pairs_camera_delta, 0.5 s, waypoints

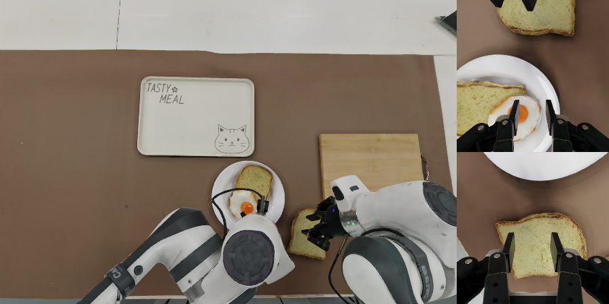R 224 205 647, -29 37 88, 44 -76 47, 41. L 88 199 642, 18 18 97, -21 97 -14, 36. Camera 757, 2 -15 -99

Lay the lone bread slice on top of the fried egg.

R: position x=+112 y=+59 z=+24 rotation rx=+20.2 ry=+1.7 rz=-16.6 grip=-1 | L: position x=+89 y=+30 z=+38 rotation rx=-1.4 ry=+0.6 rz=-0.5 grip=-1
